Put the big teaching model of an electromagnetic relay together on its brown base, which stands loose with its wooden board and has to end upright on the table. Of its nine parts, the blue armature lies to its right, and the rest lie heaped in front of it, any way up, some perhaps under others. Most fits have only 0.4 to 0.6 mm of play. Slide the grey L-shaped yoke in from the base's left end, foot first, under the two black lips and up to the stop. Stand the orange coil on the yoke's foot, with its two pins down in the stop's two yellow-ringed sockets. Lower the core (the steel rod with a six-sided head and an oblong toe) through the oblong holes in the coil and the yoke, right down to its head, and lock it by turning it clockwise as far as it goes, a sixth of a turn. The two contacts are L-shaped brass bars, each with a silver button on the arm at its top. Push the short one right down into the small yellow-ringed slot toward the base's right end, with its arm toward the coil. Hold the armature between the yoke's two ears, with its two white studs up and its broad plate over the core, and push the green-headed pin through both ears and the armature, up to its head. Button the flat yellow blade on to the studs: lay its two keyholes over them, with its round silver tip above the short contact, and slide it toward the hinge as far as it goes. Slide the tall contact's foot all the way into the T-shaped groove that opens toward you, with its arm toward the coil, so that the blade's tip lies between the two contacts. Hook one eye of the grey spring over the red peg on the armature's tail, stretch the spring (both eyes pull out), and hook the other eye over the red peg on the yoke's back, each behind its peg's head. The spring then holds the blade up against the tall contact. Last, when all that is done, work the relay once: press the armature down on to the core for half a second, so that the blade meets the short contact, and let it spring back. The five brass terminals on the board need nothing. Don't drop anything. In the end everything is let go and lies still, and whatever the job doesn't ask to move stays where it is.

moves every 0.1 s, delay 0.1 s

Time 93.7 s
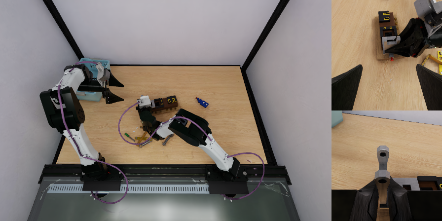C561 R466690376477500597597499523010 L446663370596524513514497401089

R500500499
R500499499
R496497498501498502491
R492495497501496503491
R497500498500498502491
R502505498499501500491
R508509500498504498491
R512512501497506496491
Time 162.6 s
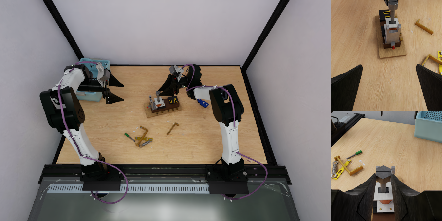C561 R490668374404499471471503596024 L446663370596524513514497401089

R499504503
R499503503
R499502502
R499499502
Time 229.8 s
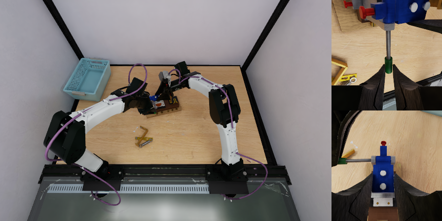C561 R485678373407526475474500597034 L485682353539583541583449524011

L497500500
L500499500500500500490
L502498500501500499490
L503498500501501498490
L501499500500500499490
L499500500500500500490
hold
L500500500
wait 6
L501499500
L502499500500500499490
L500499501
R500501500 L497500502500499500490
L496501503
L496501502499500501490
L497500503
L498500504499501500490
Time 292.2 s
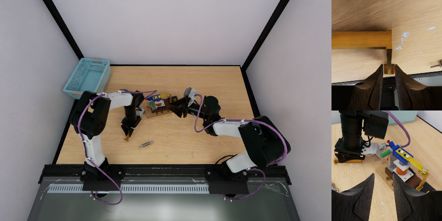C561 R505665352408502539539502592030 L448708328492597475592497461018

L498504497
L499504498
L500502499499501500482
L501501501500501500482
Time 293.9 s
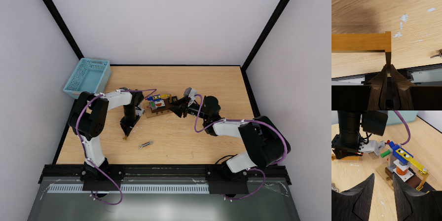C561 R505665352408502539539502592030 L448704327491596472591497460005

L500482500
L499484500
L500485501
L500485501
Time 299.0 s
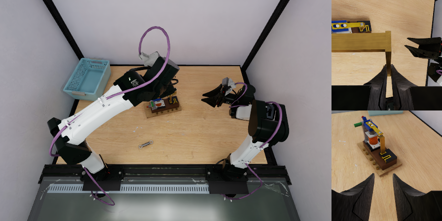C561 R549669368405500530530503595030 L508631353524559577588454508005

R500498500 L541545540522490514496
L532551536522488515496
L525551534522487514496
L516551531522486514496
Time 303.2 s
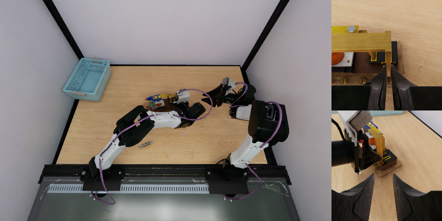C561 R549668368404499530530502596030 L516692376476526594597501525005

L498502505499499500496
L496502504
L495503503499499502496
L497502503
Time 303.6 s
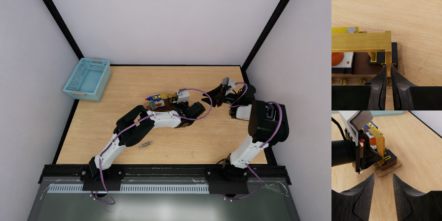C561 R549668368404499530530502596030 L516692376476526594597500525005

L499502504499500500496
L501502504
L502502505499501498496
L501502505499500499496
L499502505
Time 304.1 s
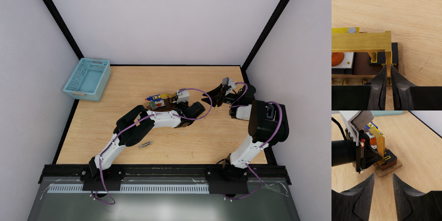C561 R549668368404499530530502596030 L516693376475526594597501525005

L499502505
L500502504
L500502504
L500502504
L500502504
L500502504
L500502504
L500502504
L500501503
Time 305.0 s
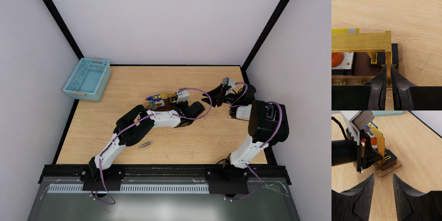C561 R549668368404499530530502596030 L516693377475526593597500525005

L500501502
hold
L501501499
hold
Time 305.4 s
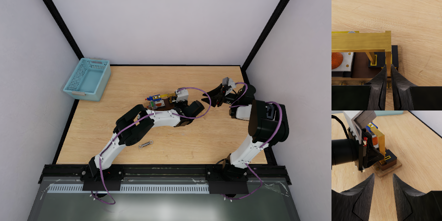C561 R549668368404499530530502596030 L515693378475526593597499526005

hold
L501501499
L501501499
L501501499
L501501499
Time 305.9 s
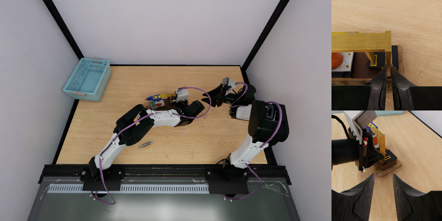C561 R549668368404499530530502596030 L515693378475526593597500526005

L501501499
L501500500
L502499502500501499496
L500500502501500500496
L499500502
L498500503501499501496
L496500503502499502496
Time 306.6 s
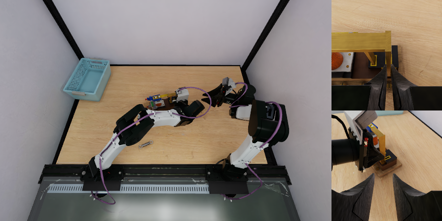C561 R549668368404499530530502596030 L515693378475526593597501525005

L497500504
L498500506502499500496
L499500507502499498496
L500500508502499497496
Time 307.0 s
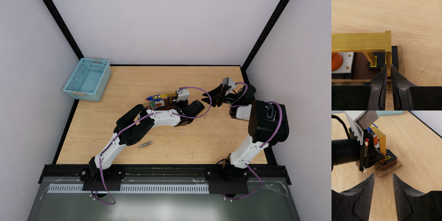C561 R549668368404499530530502596030 L515693378476526593597502525005

L498500508
L497500508502499499496
L496500507
L496500506501499501496
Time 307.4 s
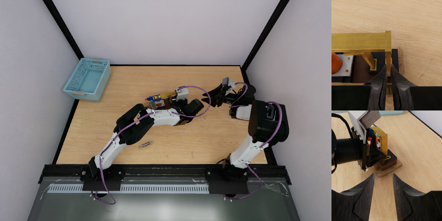C561 R549668368404499530530502596030 L515693380475526593597501525005

L497500506
L498500507501499499496
L499500508
L499499509502500497496
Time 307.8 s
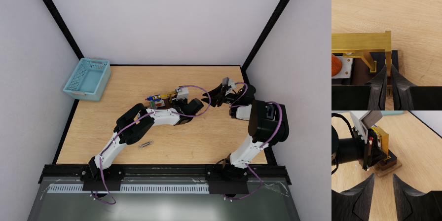C561 R549668368404499530530502596030 L515693381475525594597502525005

L498500510502500498496
L497500510502499498496
L497500510502499498496
L496500509502499498496
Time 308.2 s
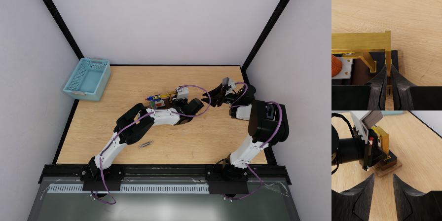C561 R549668368404499530530502596030 L515693381476526594597503525005

L497500509502499498496
L497500509502499498496
L496500509502499498496
L497500509502499498496
L497500509502499498496
L497500508502499498496
L497500506
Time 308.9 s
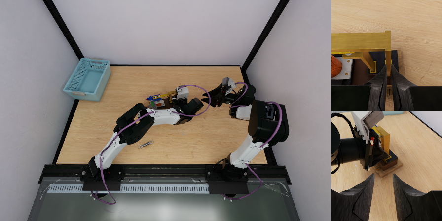C561 R549668368404499530530502596030 L515693382476525594597503524005

L497500505
L497500505
L496500505
L497500505
L497500505
L496500505
L496500505
L497500505
L496500505
L497500505
L500500503501500498496
L503500501
L501500502
L499500502501498499496
L497500502
L496500503501497500496
L497500504502497499496
L498500506502497498496
L499500507502498497496
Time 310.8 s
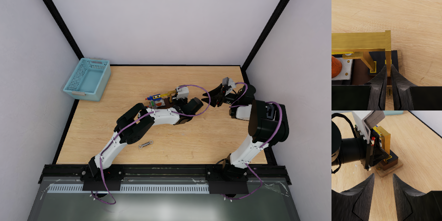C561 R549668368404499530530502596030 L515693382476525594597503524005

L500500509502499496496
L498500509501498497496
L497500509501498498496
L497500508
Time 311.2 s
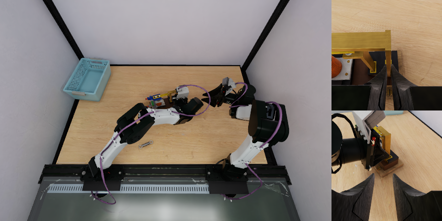C561 R549668368404499530530502596030 L515693382475525594597503525005

L497500507
L497500507
L497500507
L497500506
L497500506
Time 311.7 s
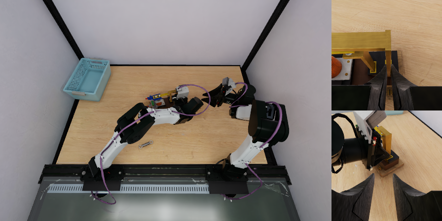C561 R549668368404499530530502596030 L515693383475524594597502525005

L497500506
L497500505
L497500506
L497500506
L497500506
L497500506
L497500505
L497500506
L500500503501500498496
L503500501500501498496
L501500501501500499496
L499500501501499499496
L498501501501498500496
L496501502501497500496
L497501503501497499496
L498500504501498498496
L499500505501498497496
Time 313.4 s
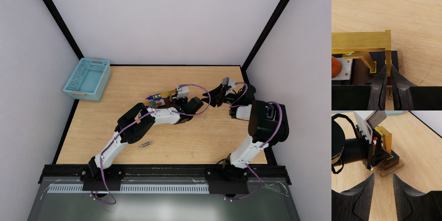C561 R549668368404499530530502596030 L515693383474524594597503526005

L500500506501499497496
L499500507501499497496
L497501507501498498496
L497500507
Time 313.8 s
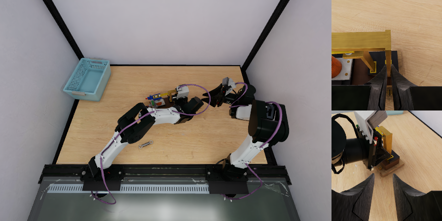C561 R549668368404499530530502596030 L515693383474524594597502526005

L497501508
L497500507
L497500506
L497501506
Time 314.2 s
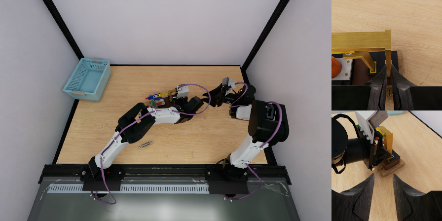C561 R549668368404499530530502596030 L515693384474524594596502527005

L497501506
L497501506
L497500506
L497500506
L497501506
L497500506
L497501506
L497501506
L497501506
L497500506
L499500503500500499514
L501500499500500500512
L502500497500500500510
L508498489
L511497481
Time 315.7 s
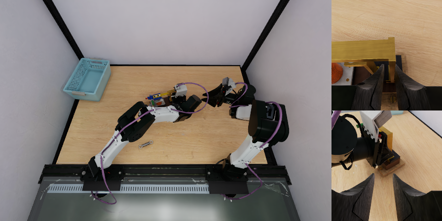C561 R549668368404499530530502596030 L513694386472524593596502528016

L511497477
L512496474
L514494470502501500500
L513492473504501500500
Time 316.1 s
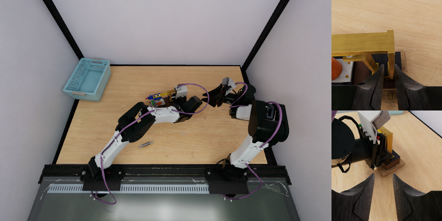C561 R549668368404499530530502596030 L513694385472525593596503528016

L511489477507500500500
L507488482508499500495
L504489485510498500495
L503490486510498501494
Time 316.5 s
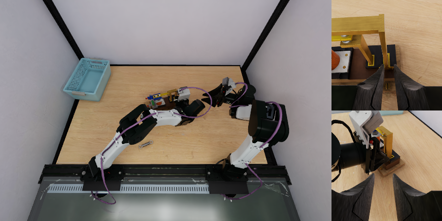C561 R549668368404499530530502596030 L517694381474522594596501527013

L503491486510498501500
L505492485510499501500
L505494485509499502500
L505497484509499502500
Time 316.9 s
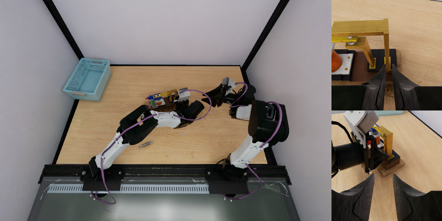C561 R549668368404499530530502596030 L516692382472514595596500528009

L505497484508499502500
L502500486507499502491
L501501488505499502491
L502503490503500501500
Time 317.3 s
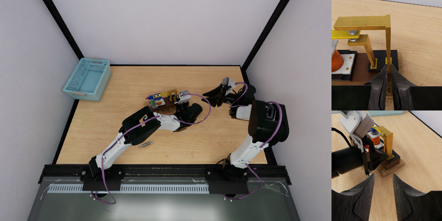C561 R549668368404499530530502596030 L516692381470508595595501530005

L501505491
L501505490
L502506489
L503506489
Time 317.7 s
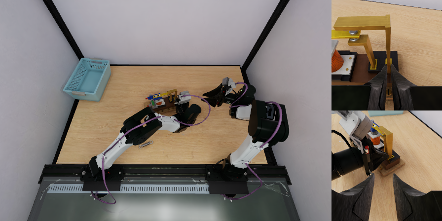C561 R549668368404499530530502596030 L516692382470505595595500530005

L503506489
L503506489
L503506489
L502506490
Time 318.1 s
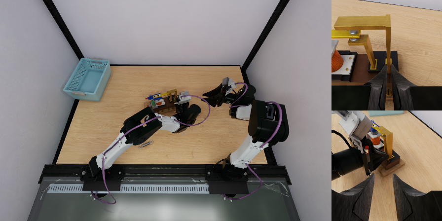C561 R549668368404499530530502596030 L516692382470504595595500530005

L500505491
L500505492
L500505492499501503496
L500505492498501503496
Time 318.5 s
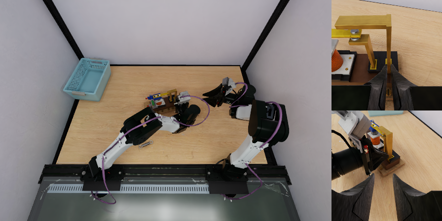C561 R549668368404499530530502596030 L516692382470504595595498530005

L501505492498500503496
L501505492498500504496
L501505492498500504496
L501505492498500503496
L501505492498500503496
L501505492498500504496
L501505492498500504496
L501505492498500503496
L499502497499500502496
L498499502500499500496
L498499503
L498499503
L498499503
L499500502
L500500502
L499500503
L499500503
L499500504
L499500504
L499500504
L499500504
L499500504
L499500504
L499500504
L499500504
L499500504
L500500503
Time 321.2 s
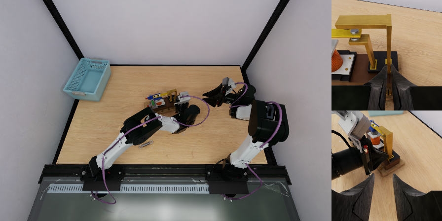C561 R549668368404499530530502596030 L516692382470504595595498530005

L499500503
L499500503
L499500503
L500500503
L500500503
L499499503
L499500502
L499500502
L499499502
L499499502
L499500502
L499500502
hold
L499500501
L499501502
L499501503
L498501504
L498501504
L498501505
L498501505
L498501506
L498501506
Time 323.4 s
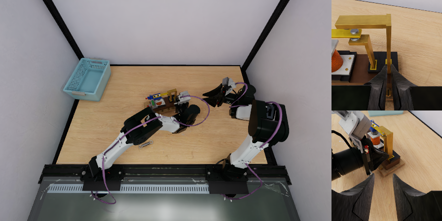C561 R549668368404499530530502596030 L515692382470504595595498531005

L498501506
L498502505
L498502504
L499502503
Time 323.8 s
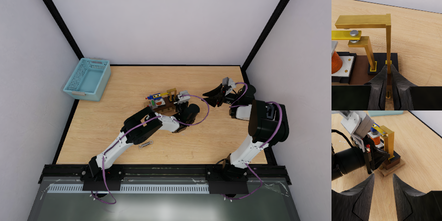C561 R549668368404499530530502596030 L515692383469504595595498531005

L499502502
L499502502
L499502502
L499502502
L499502502
L499502501
L499502502
L500502501
L499502502
L499501502
L499501502
L499501501500500500516
L500500500500500500516
L501500497500500500514
